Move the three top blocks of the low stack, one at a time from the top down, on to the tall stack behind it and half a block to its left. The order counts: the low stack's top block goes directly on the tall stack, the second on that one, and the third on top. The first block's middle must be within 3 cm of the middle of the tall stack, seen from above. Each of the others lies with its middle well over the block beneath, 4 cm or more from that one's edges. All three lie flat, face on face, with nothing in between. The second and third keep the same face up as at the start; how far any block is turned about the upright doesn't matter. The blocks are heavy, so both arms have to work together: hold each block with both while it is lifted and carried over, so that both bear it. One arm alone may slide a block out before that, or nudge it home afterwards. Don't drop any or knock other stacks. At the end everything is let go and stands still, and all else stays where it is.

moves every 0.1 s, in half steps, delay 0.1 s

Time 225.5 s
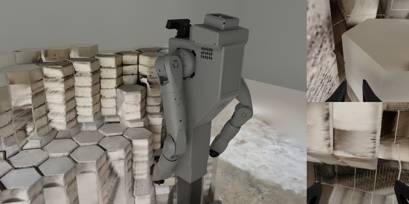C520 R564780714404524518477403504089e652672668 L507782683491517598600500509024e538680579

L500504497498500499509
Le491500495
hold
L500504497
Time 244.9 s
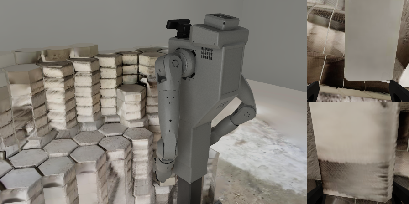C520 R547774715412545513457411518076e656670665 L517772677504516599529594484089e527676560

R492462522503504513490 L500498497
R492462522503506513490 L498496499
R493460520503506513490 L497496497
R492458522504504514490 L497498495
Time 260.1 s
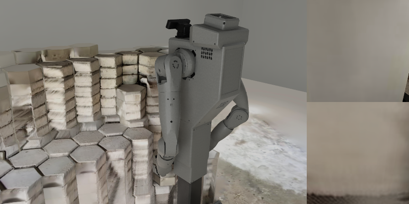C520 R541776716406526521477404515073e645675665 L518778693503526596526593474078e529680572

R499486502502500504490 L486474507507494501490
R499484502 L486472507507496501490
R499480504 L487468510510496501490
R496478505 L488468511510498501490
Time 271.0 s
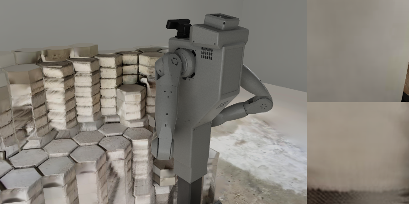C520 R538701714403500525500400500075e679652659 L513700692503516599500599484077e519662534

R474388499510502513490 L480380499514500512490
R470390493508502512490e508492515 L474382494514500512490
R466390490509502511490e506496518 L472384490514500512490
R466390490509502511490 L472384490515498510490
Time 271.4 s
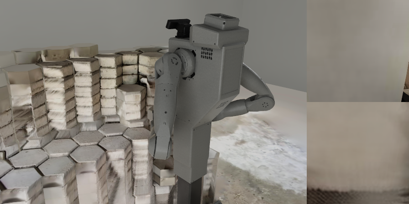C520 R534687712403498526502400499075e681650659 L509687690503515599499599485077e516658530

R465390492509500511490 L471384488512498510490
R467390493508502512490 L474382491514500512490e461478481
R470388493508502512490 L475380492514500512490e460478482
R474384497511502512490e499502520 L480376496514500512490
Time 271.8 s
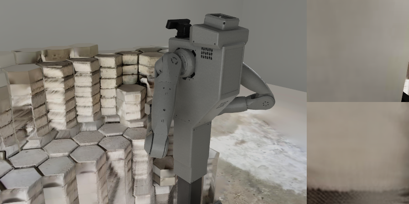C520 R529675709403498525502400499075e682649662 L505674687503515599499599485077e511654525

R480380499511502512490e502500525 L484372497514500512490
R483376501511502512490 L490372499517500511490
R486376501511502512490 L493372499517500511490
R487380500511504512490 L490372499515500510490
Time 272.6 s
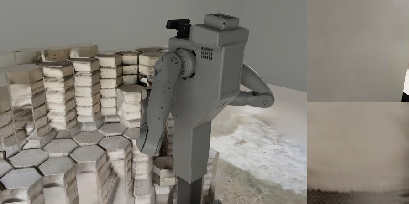C520 R525647706404497527502400499075e682649666 L500647685504515599498599485077e502650523

R477378499512502513490 L484370500515500513490e452502517
R466384503512504513490 L469376503515502513490
R456390505514504512490 L461382506515502513490
R448400509514504512490 L453392510517502511490
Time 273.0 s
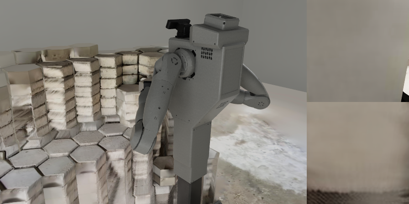C520 R519634706404497528503400499075e677654671 L494634685505515599498599485077e495650525

R446404512514504512490 L450396513517502511490
R447418516512506510490 L452410517515502510490
R455432517511506509490 L456424518515502510490
R463444516511504509490 L463436516514502512490
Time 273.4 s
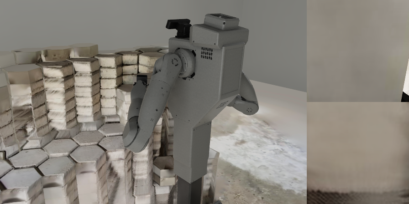C520 R509625709405497530503400499075e662666675 L484625688506515599498599486077e486651530

R477454509511502509490 L479444509512502510490
R481456507511502509490 L482446509512502510490
R482456509511504509490 L485446508514502509490
R482456509512504507490 L482446509514500509490
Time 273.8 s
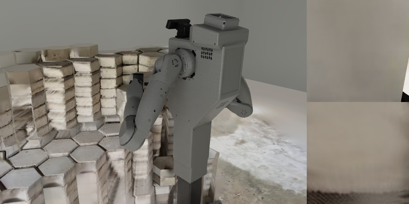C520 R504624711405498531502400500075e654670677 L479624690507516599498599485077e481651534

R484456507512504507490 L486446507515500510490
R486456507514502509490 L488444505515500510490
R486456507514502509490 L486446507514502512490
R488456505512502507490 L488446508514502512490
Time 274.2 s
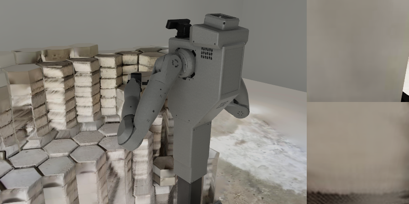C520 R501624712405498532502400500075e649673678 L476623691508516598499599484077e478651535

R489458504512502507490 L489446507512500510490
R493458502514502509490 L495446503515500510490
R497460500514502509490 L497448500515500510490
R498460499512502507490 L500450500515500510490
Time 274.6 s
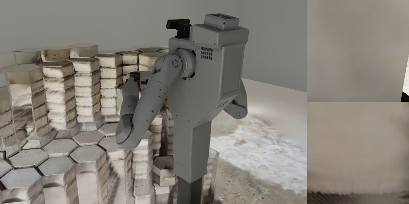C520 R500624713405499532502400501075e647674678 L474623692509516598499599484077e477651537

R498460499514502509490 L500448500515500510490
R500460500514502509490 L500448500515498510490
R500458500514500509490 L501448498515498510490
R500460500514500509490 L501452498514500509490
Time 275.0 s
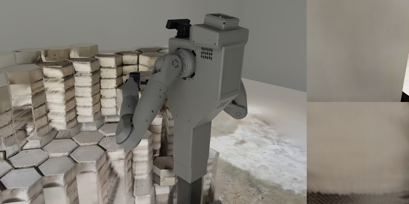C520 R499624713405498532502400501075e646674678 L474623692509516598498599484077e477651537

R500460500512500507490 L501452498514500509490
R500462500512500507490 L501454498514500509490
R500462500512502507490 L502456501512498507490
R501464498512502507490 L502456501512498507490
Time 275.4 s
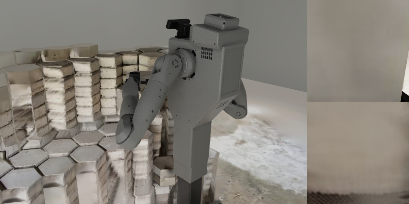C520 R499623713405498532503400501075e646674678 L474622692509516598498599485076e476651537

R501464498513502506490 L500460500512500505490
R500468500512500505490 L501464498512500505490
R498474499510500503490 L500470500509498505490
R500482500507500504490 L500476500507498504490
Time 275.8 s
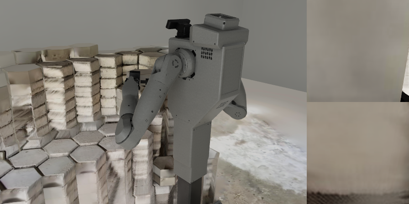C520 R499620713406495532505400498075e645674678 L474619692509513599496599488076e476651537

R501490498 L501480498
R501492498 L501482498
R501492498 L501482498
R501492498 L501482498
R501494498 L500484500
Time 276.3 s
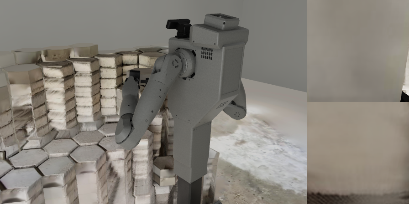C520 R499619713406494533505400497075e645675678 L474618692509512599495599489076e476651537

L500486500
L500486500
L500486500
L500486500
L500486500
L501486498
L500486500
L500486500
L500486500
L500486500
R494502508 L495492506
R487506515501498498490 L487496512502496501490
R477512525 L479502522503496500490
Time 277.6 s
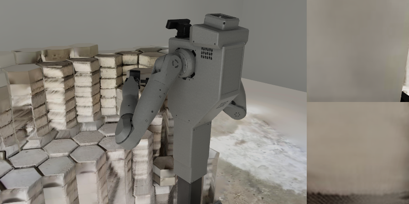C520 R499619714406494532505400495075e644675678 L474618693509511599495599489076e476652538

R471516531500496497490 L473506527503494500490
R469518534 L471508528503494500490
R469516534498496499490 L471506528503494500490
R473518532 L473506527504494501490
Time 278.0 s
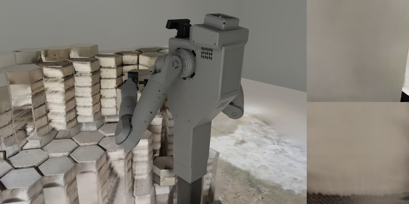C520 R495623719405496530503400495075e641676682 L470623698507511599498599489076e475654542

R476518529500496500490 L477506525503494503490
R483508520 L484498516
R486506517 L485496511
R489506517499498504490 L489494509503496503490
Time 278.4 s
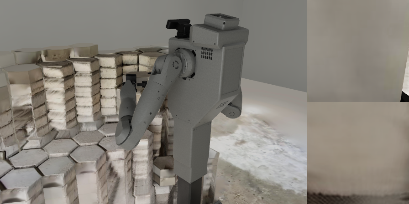C520 R491627723404498529500400495075e638676685 L467627701505512599500599488076e475656545

R489506517 L488494511503496503490
R489506517497498503490 L489494509
R494500513 L492488506
R494498513 L492486506505498504490
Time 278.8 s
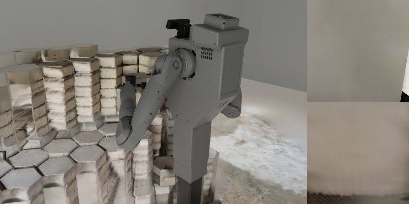C520 R489630724404499527500400495075e638676686 L465630703504512599501599488076e475657546

R494498513 L494486508505498504490
R493502515 L492490509505498504490
R493502515498498506490 L491490508505498504490
R495496512498498506490 L493484505505498504490
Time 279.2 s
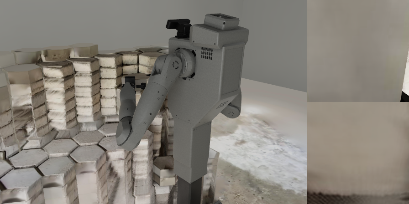C520 R489632726404500527499400496075e637676686 L464632704503512599501599488076e476658547

R498490509498500506490 L497478503505498504490
R499484507499500507490 L497474503506498505490
R499484507499500507490 L496474502506498505490
R499486507499500507490 L497474500506498505490
R499486507499500507490 L497474500505498504490
R499486507499500507490 L497474500503498505490
R499486507499500507490 L497474500503498505490
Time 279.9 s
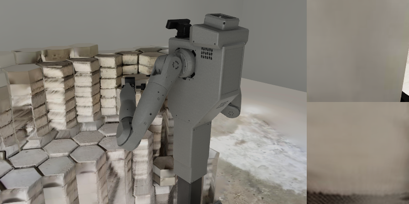C520 R488632726403500526499400496075e637676687 L464633704503513599502599487076e476658547

R500486506499502507490 L499474502506498505490
R502486504499502507490 L499474502506500505490
R502486504499502507490 L499474502506500505490
R502486504499502507490 L499474502506500505490
R502486504499502507490 L499474502506500505490
R502486504500502506490 L499476502505500504490
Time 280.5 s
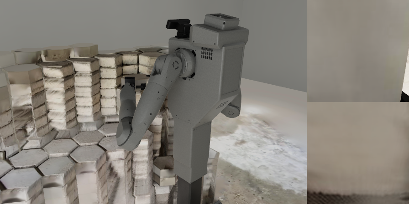C520 R488632726403500526499400496075e637676687 L464633704503513599501599487076e476658547

R502488504 L497478500505498504490
R500488503 L497478500505498504490
R500490503 L497480500505498504490
R500490503 L497478500505498504490
R500490503 L497478500505498504490
R500490503 L498480499505498504490
R500490503 L498480499505498504490
R500490503 L497480500505498504490
R500490503 L497480500505500504490
R500490503 L497480500505498504490
R500490503 L498480499505498504490
R500496503 L498486499505500504490
R500504503 L497494500505500504490
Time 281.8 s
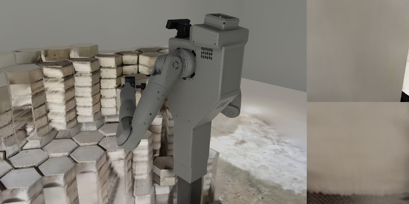C520 R488632726403499526500400496075e637676687 L464632704502513599501599487076e476658547

R500508503 L497500500505500504490
R502514501500500506490 L498506499505500504490
R502518501 L500508500
R502518501 L500508500
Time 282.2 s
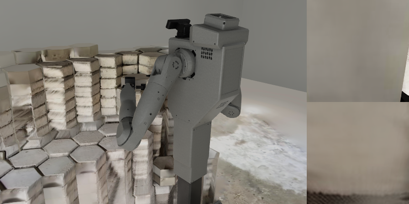C520 R488633726403497525502400494075e638676687 L464633704502511599499599489076e476658547

R502514501 L497506500
R502510501 L497504500
R502508501 L497502500506500502490
R502510501502502504490 L497502500506500502490
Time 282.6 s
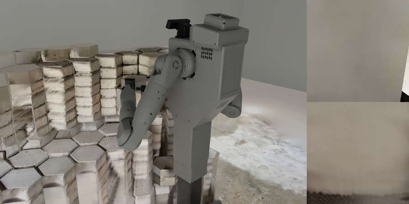C520 R488635726403497525501400495075e639676686 L464635704503512599499599488076e477658546

R502510501 L497504500
R503512503 L497504500
R503512503 L500504500
R502510501 L498504499
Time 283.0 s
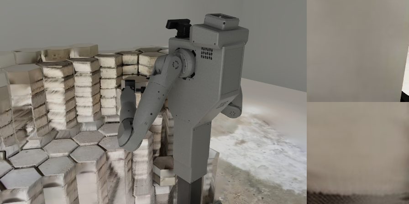C520 R488637726403496525502400494075e639676685 L464637704503511599498599489076e478659546

R502512501 L497506500504498501490
R502516501 L497508500
R500518503 L497510500
R502522501497502500490 L497514500
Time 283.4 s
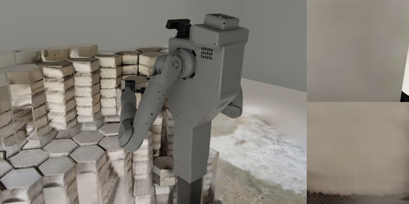C520 R488638726403494525504400492075e640676685 L464637704503509600497600491076e479659545

R500524503 L497514500
R500524503 L497516500
R500524503494502495490 L496516502
R500524503494502495490 L496516502
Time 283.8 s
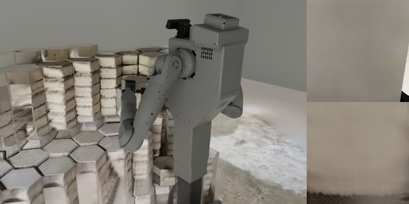C520 R488638726404492525506401491075e640675684 L464637704503507600495600493076e479659545

R500524503494502495490 L496516502
R500524503494502495490 L496516502
R500524503494500495490 L496516502
R500524500494500495490 L497514500
R500524500494500492490 L497514500
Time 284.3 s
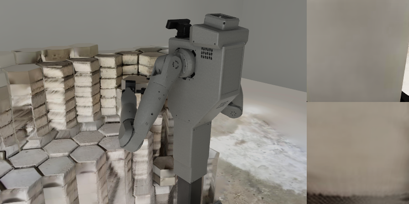C520 R488638726404491526507401490075e640675684 L464637704503507600495600494076e479659545

R500522500494500492490 L494514500
R500524500494500492490 L494514500
R500522500494500492490 L496514499
R500522500494500492490 L496512499
R498522499495500491490 L496512499
R498522499495500491490 L496512499
R498522499495500491490 L496510499
R498524499495500491490 L497510500
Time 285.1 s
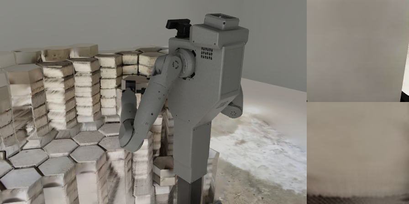C520 R488638727404490526508401491075e640675684 L465637704503506600495600494076e480659545

R500524500495500491490 L496510502
R498524499495500491490 L497508500
R498524499495500491490 L497508500
R498524499495500491490 L497508500
R498522499495500491490 L497508500
R498522499495500491490 L497508500
R498522499495500491490 L497508500
R498524499495500491490 L497508500
R500524500495500491490 L497508500
R500528500495500491490 L497514500
R500532503495500491490 L497520503
R499536504495500491490 L499524504
R500540506495500491490 L499528504
R500540503495500491490 L499528502
R499540502495498488490 L499526502494500500490
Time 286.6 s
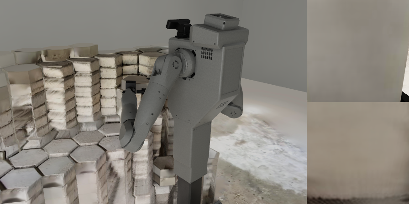C520 R488637727404488526509401491076e640675684 L465637704503504600496600496076e480659545

R499538502495498488490 L499526502494500500490
R499540502494500485490 L499526502493500499490
R499540502494500485490 L499526502492498501490
R499538502494500485490 L499526502492498501490
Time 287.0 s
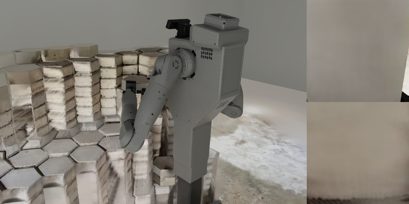C520 R488637728404487526511401490076e641675684 L465637704503503600495600497076e481660545

R499540502494500485490 L496526502492498501490
R499540502494500485490 L494526500492498501490
R497540500494500485490 L496528502492498501490
R499540502494500485490 L496528502492498501490
R499538502494500485490 L496528502492498501490
R497538500494500485490 L496526502492498501490
R499540502494500485490 L496526502492498501490
R499538502494500485490 L496528502492498501490
R499540502494500485490 L496528502492498501490
R499540502494500485490 L496528502492498501490
R499540502494500485490 L496526502492498501490
R497540500494500485490 L496526502492498501490
R499540502494500485490 L496528502492498501490
R499540502494500485490 L496528502492498501490
R499540502494500485490 L496526502492498501490
R499540502494500485490 L496526502492498501490
R497538500494500485490 L496528502492498501490
R499528507495500491490 L499518504494500500490
R500518513498502496490 L502508507497500503490
R498520512497502495516 L500510506497500503515
R498520509498502493516 L502512504496500502515
R499522507496502492514 L500510503496500502514
R495536506490502484500 L502518501492502506500
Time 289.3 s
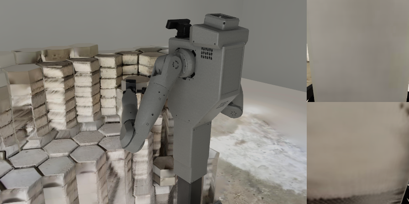C520 R489635728405481526516402487092e641675684 L465636705502500600498600500088e481660546

R496536505490502484500 L503524500491502508500
R496536505490502484500 L503524500491502508500
R496534505490502484500 L503522500493502505500
R496534505493502486500 L503518500
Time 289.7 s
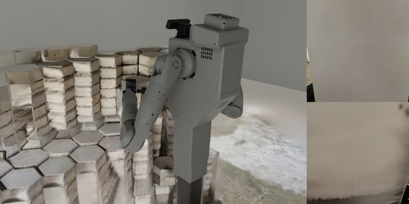C520 R488635729405482526515402487093e640675684 L465636705502501600496600500089e481660546

R496534505493500486500 L503514500
R496534505493500486500 L501512498
R497532503495500488500 L501508498
R496532502495502488500 L500506500
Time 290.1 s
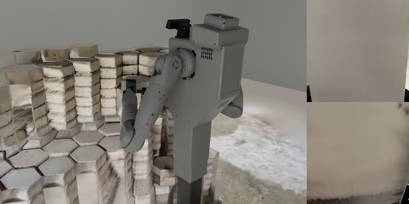C520 R488635729405482526515402488093e640675684 L465636705503502600495600498089e481660546

R496532502495502488500
R497532503495500488500
R497530503496500489500
R496530502496500489500
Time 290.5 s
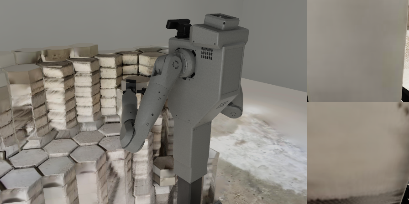C520 R488635729405483526515402489092e640676684 L465637705503502600495600498089e481660546

R496530502496500489500
R496530502496500489500
R499528502498500490500
R499526502496500492500
R497524500496500492500
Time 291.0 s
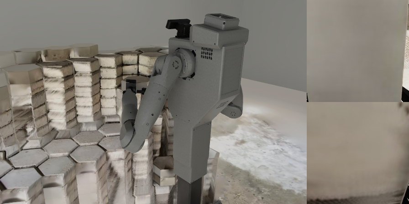C520 R488635729405484527514402489092e640676684 L465637705503502600495600498089e481660546

R497522497498500493500
R497520497497498495500
R497518495
R497518495
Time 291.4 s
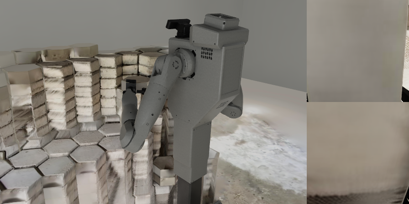C520 R489636730405485528513401489091e640676684 L465637705503502600495600498089e481660546

R497516495
R497514495
R498514493
R498512493
R498510493
R498508496
R500506497
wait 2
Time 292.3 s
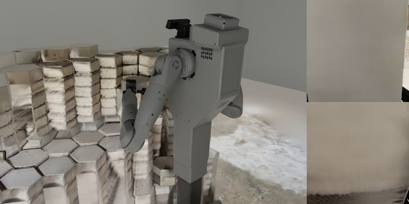C520 R489636730405485527512401489091e640675684 L465637705503502600495600498089e481660546

R508502494497500495500 L501498490
R517504489492500488500 L500500479498500499500
R515502489494500492500 L500502482
R515498492495502493500 L503502484498500496500
R515500494494502492500 L503500484
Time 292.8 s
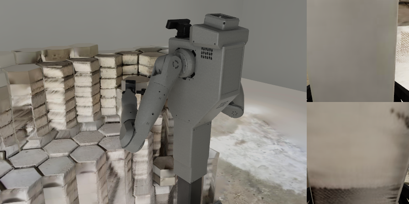C520 R490637728404492527506400493091e642675684 L465638703503504600495600497089e481659543

R516504493492500491500 L503498481498500496500
R515498492494500495500 L501500483
R515502494495500493500 L500498484
R515502492494500492500 L500500484500500497500
